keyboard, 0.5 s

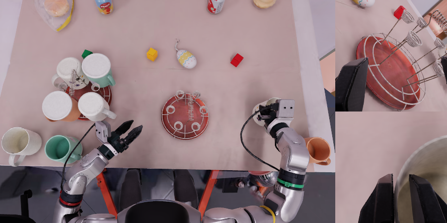R 347 736 212, -10 60 79, 99 12 3, 12. L -87 710 142, 68 15 72, 60 -67 -44, 54. Camera 853, 2 97 26, 100 -2 0

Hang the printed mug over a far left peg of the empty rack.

R> a38 r21 w24 i7 q2 j10 x12 L> d4 r6 w10 i1 e3 l7
